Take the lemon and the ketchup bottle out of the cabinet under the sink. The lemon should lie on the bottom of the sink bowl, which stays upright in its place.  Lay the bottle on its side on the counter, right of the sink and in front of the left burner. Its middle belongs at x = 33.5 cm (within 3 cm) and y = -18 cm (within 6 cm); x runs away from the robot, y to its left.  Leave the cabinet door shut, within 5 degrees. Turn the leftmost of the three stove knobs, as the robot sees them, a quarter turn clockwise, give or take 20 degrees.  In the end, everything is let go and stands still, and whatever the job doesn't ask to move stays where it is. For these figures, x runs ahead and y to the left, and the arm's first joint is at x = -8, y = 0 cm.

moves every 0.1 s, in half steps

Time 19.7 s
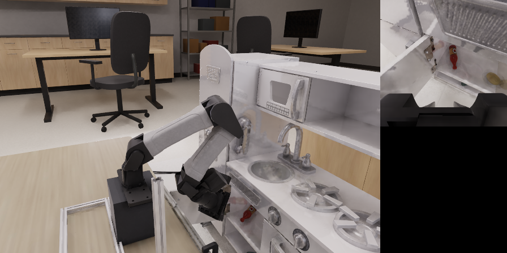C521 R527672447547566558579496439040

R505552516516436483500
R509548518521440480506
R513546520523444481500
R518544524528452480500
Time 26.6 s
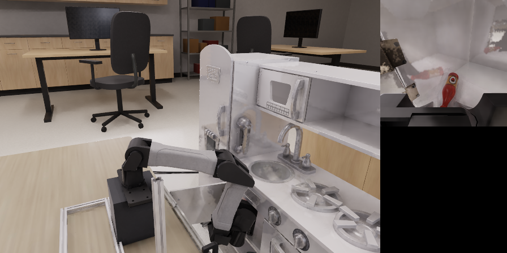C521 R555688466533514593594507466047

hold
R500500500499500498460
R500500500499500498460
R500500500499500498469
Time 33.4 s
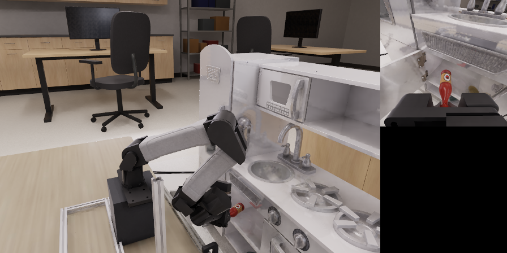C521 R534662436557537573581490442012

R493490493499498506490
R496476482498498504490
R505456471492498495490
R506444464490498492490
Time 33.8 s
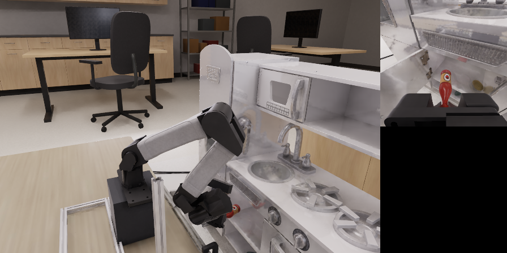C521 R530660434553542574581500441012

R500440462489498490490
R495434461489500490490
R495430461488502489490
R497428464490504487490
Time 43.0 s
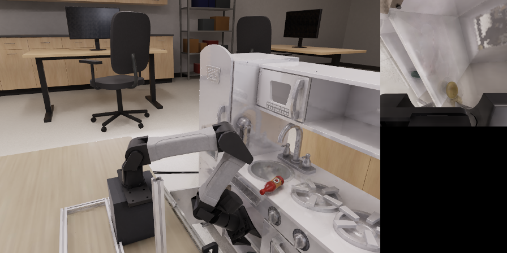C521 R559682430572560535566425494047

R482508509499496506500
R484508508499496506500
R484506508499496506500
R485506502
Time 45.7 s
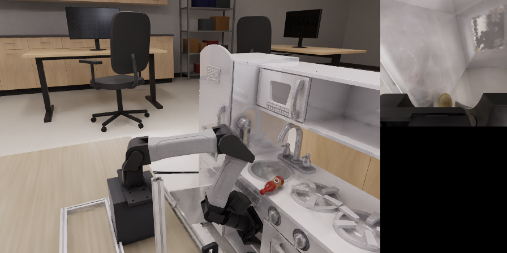C521 R570684434575556534561421496047

R507504500
R504504500
R500504500
R499504498
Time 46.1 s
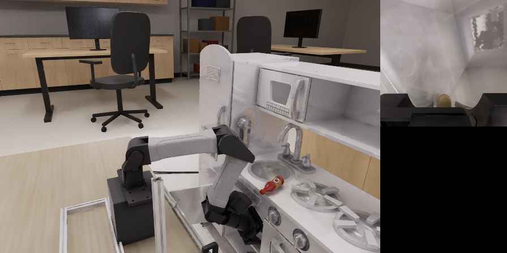C521 R571684434576556534560420496047

R499504498
R502504499
R506502499
R506504499501500502495
R506506499501500502495
R503504498
R503502498
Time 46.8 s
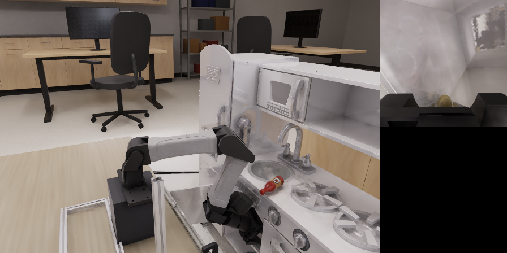C521 R571685435575556534561421496039

R503504498500500500496
R503504498
R501504497500500500462
R499502498500500500467
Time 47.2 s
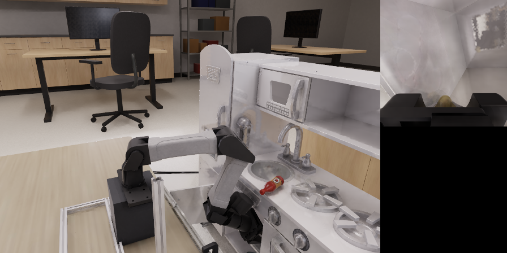C521 R572685435575556534561421496026

R499500498500500500475
R499500498500500500475
R499500498500500500475
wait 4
R492498503499498498490
R485494509498496497490
R477494512498494497490
R473492517496492498490
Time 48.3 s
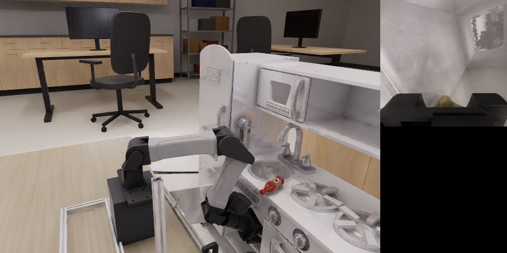C521 R570685435576555534560420496026

R477496516497492499490
R481492514496492498490
R482490513495492496490
R481490514495490496490
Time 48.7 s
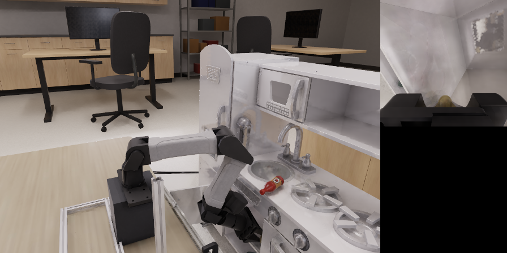C521 R567684436576555535560420498026

R480490513494490499490
R480488510496490500490
R483486511497490499490
R496482512498492497490
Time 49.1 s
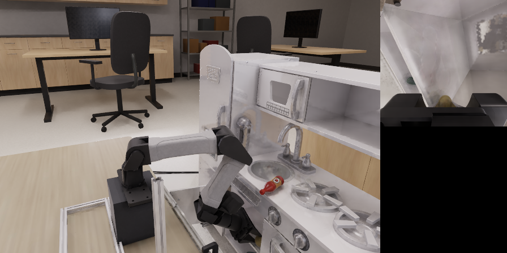C521 R563685436573558535562421500026

R504478514499492494490
R508478514500492493490
R508478514500492493490
R508478514500492496490
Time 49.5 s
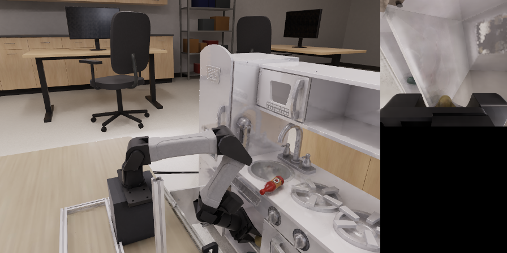C521 R563685436573558536562421501026

R507480512500494496490
R510480513501494494490
R514478510501496494490
R515480509501496494490
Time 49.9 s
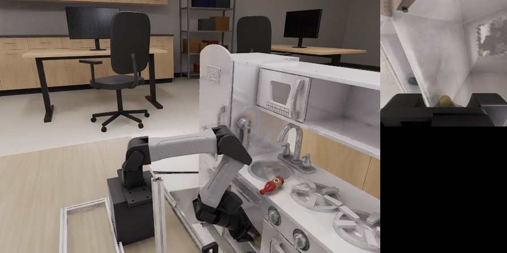C521 R562684437573558537561421502026

R513484506
R508490502
R503498501
hold
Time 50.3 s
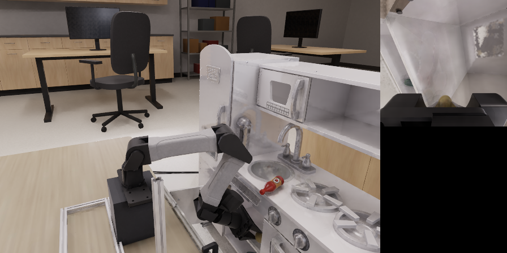C521 R563683437573556538560420503026

hold
R487492498497498502490
R473484498496492505490
R453472496494488509490
R443464495493484511490
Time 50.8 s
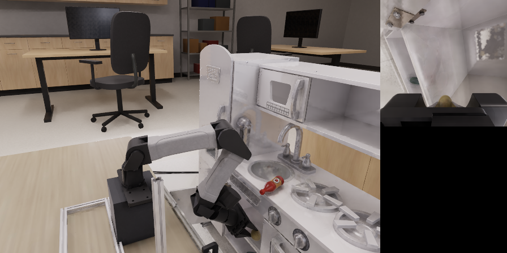C521 R558679438569560540563422507026

R434452492495484515490
R428444490496486517490
R434432484503496520490
R437426482506504522490
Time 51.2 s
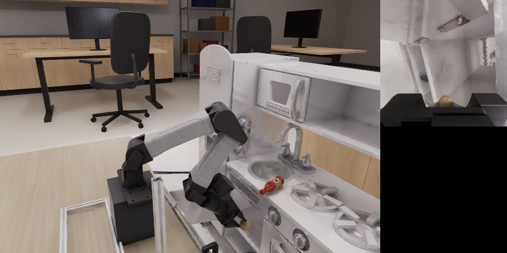C521 R547668437560567544569429513026

R453422485513514520490
R466422483518524517490
R472432485522530517490
R473438484524532516490
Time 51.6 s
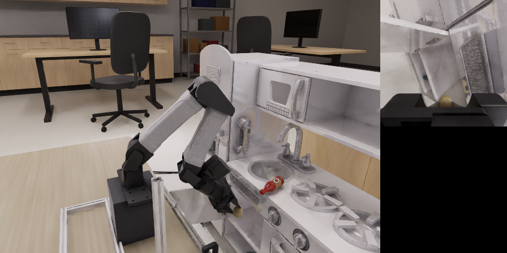C521 R541653437559567545574433503026

R473448484524532516490
R473454484523530514490
R479460485523528514490
R480464487520528513490
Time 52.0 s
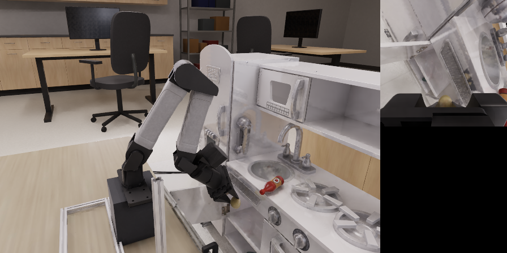C521 R539643436562565545576436488026

R484466489520526513490
R484470489519524512490
R486470490519524512490
R486472490519524512490
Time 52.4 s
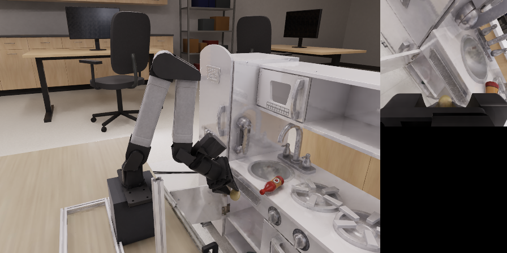C521 R538636436564562545576439477026

R489470490519524512490
R489470490519524512490
R492470491521526511490
R496468493521526511490
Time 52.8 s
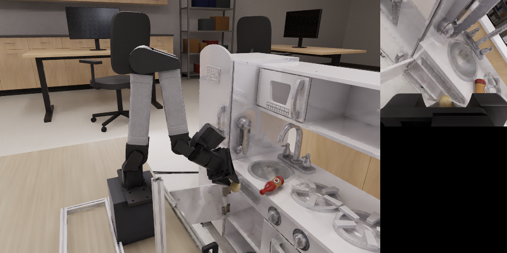C521 R538627437567559545574443464026

R497468495522526512490
R504464495523528511490
R520458497523528507490
R531454500525528506490
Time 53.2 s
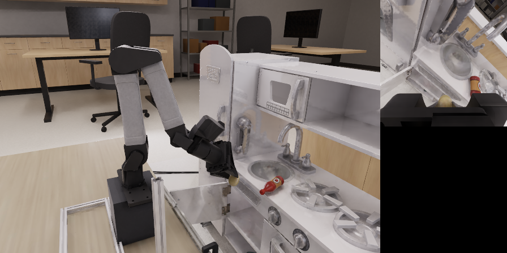C521 R537621437569557545572451451026

R538456505525528506490
R540458508526528505490
R543466513525526506490
R546470514526526508490
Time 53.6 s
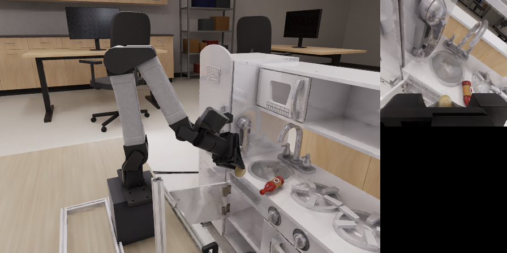C521 R543613440573551545567458439026

R550476516526526508490
R552484515527526509490
R553498517526526512490
R555500517525526510490
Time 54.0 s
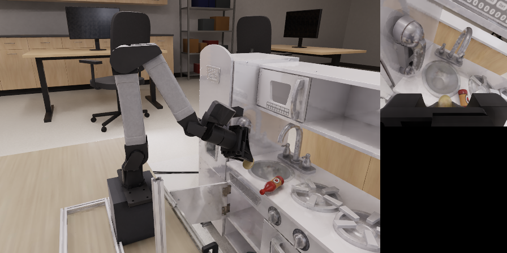C521 R550609444577546545562466429026

R558502521527526509490
R559508520527526509490
R558518521528526511490
R559526522526526512490
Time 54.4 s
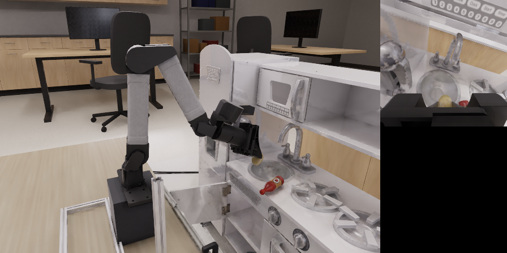C521 R559608449580541543555476420026

R557540524526524515490
R555548525524524516490
R548558520519524516490
R541562517516522518490
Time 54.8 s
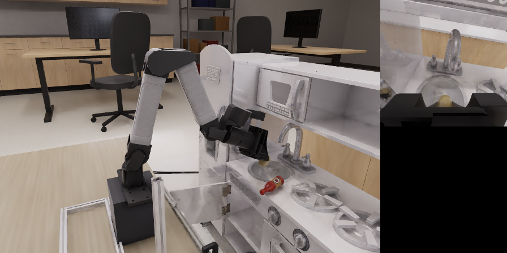C521 R566613454582540542550487414026

R535564511512520519490
R533560508508518516490
R529556505505516516490
R526556505505514516490
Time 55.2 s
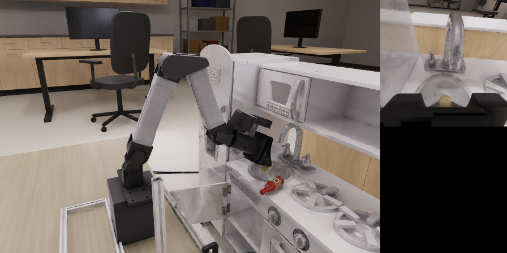C521 R570619457581544539546493412026

R524556504502514515490
R521560503503514517490
R513552502502512515490
R512548500501512513490
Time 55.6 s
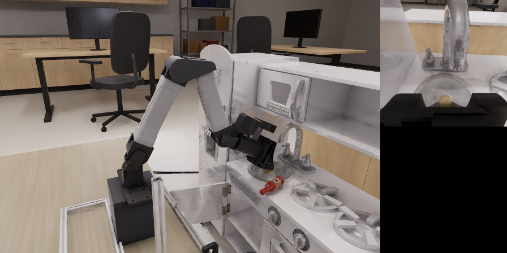C521 R573624458580546538544497410026

R513546499501512513490
R513546499501510513490
R510544496500510512490
R510544496500510512490
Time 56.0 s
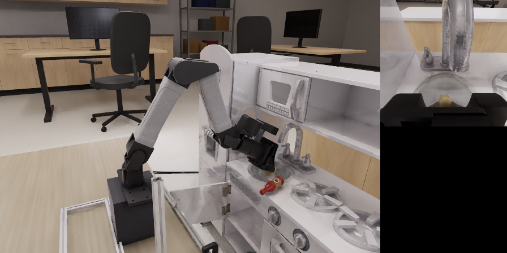C521 R574626459580548537543498410026

R511544498498510513490
R512546500498510513490
R509544499500510512490
R507540496499510510490
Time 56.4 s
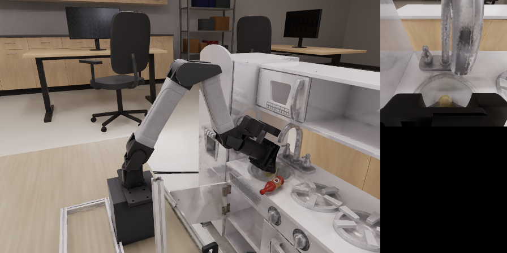C521 R575628460579550536542499409026

R503538493499508510490
R502534492499508510490
R503534493498508508490
R503532493500508507490
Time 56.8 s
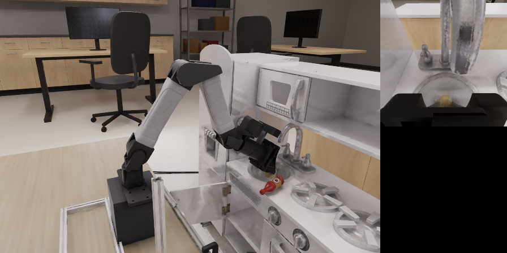C521 R576629460579550535541499409026

R503532493500508507490
R500528493500506507490
R501516494
R503504498
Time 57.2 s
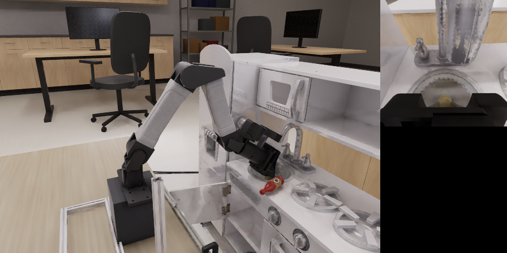C521 R576632460578553533539500408026

hold
hold
hold
hold
R499502498498500501514
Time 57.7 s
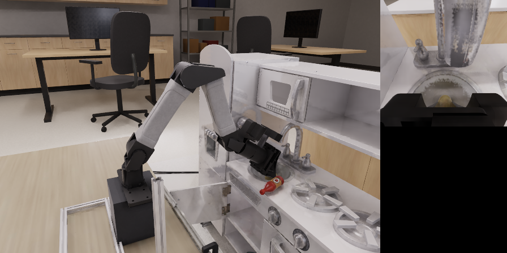C521 R576632459578553532538501408026

R499502498500500500514
R500500500500500500514
hold
hold
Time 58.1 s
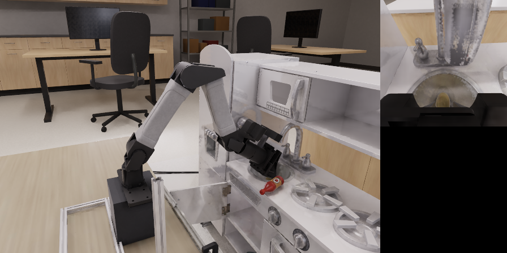C521 R576633459578553532538500407039

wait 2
R498492497501498497500
R494484494500498496500
R490476492499496494500
R484468489497496492500
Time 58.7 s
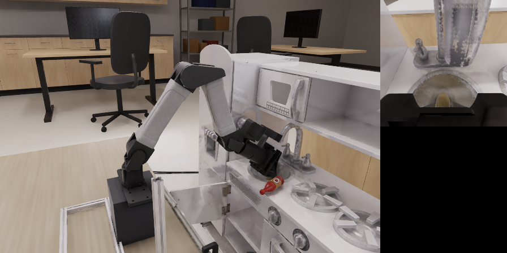C521 R575633459578553532538500408039

R480460487498494489500
R480448487499494487500
R482440490499492487500
R480442487499492487500
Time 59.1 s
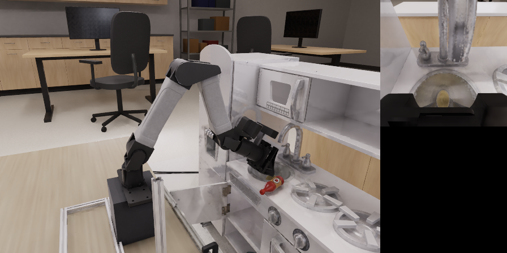C521 R573628458580550533539498408039

R481442484498490485500
R477446481496490486500
R477442481496490486500
R475438483498490485500
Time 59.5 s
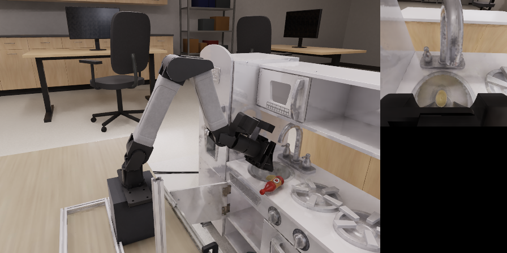C521 R571623456581547534541496409039

R471436480495488484500
R467438478493486485500
R463456485494490490493
R458478493497494495493
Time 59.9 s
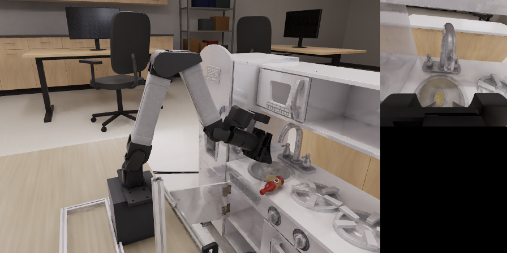C521 R568615454583542537544491411032

R441500499499498503491
R427510500499500506500
R418506508500504504493
R414502513505506504500
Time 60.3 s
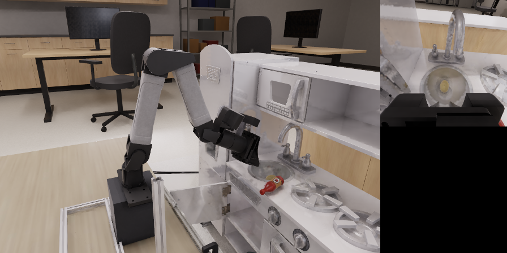C521 R557618455581547537545492411020

R410506511506510506494
R411510508504512507500
R428508505503512505500
R430512505503514505496
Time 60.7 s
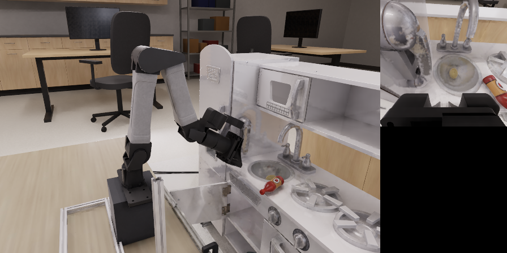C521 R545621457579550535543495410016

R428516505504514507494
R418524508505514508500
R444514501505514504500
R447516505503516505500
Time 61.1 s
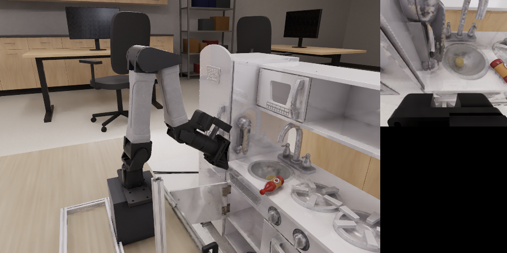C521 R534626461578554532539497408009

R443522510503516508500
R427536515502516511500
R444532501502514511500
R444540501498516515492
